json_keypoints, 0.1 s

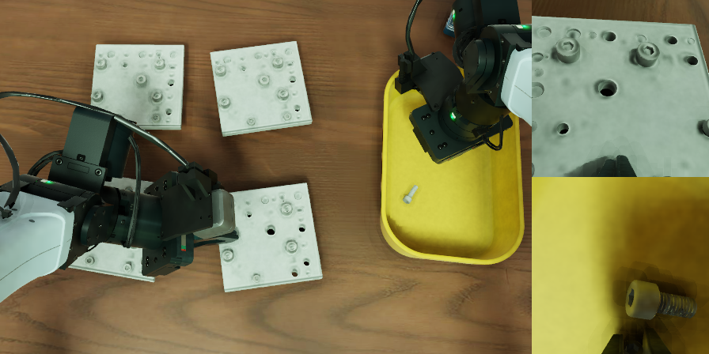R 413 -231 17, 1 2 -100, 43 -90 -2, 8. L 280 39 48, -1 -80 -60, -99 -6 11, 0. Camera 142 4 712, 30 -2 -95, 0 -100 2
{"right": {"points": [411.8, -233.6, 136.7, 406.7, -218.2, 16.9, 418.9, -243.5, 16.5]}, "left": {"points": [282.2, 134.5, 120.5, 270.5, 37.9, 49.5, 290.3, 39.1, 47.4]}}

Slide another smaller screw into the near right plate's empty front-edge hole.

{"right": {"points": [407.8, -233.3, 182.0, 417.9, -219.5, 62.7, 427.3, -239.1, 63.2]}, "left": {"points": [280.8, 136.4, 112.8, 269.6, 43.4, 37.1, 289.4, 45.2, 34.7]}}
